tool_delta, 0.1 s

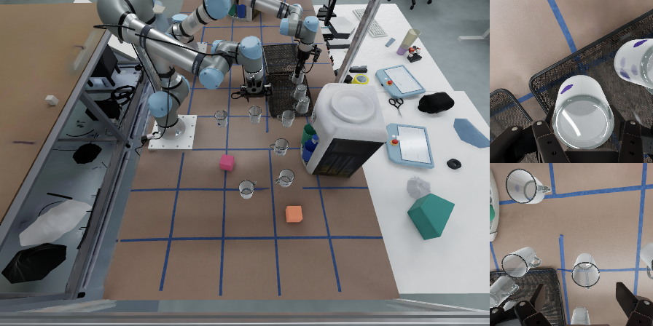R 49 768 770, 11 99 13, -99 10 7, 87. L 327 910 1143, 0 100 0, -44 -1 -90, 66. Camera 1004, -2 88 48, 100 2 0

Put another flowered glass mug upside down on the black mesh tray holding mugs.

R511500501496505499501 L500500511500500500460
